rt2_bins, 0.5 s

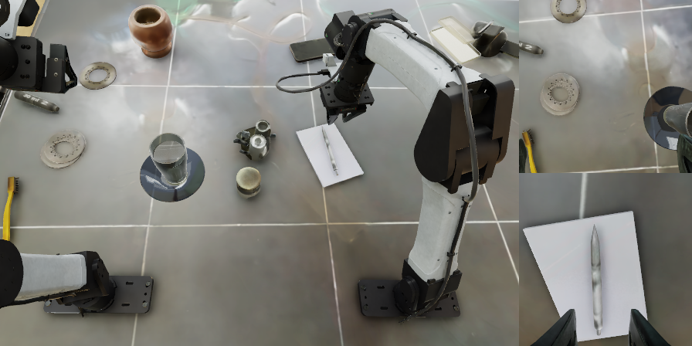R 385 -180 97, -1 -1 -100, 18 -98 0, 35. L 283 356 312, 49 1 -87, -2 -100 -2, 98. Camera -84 25 720, 46 -4 -89, 1 -100 4

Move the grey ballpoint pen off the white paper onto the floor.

0 117 129 101 128 128 128 166 128 128 128 128 128 128 0
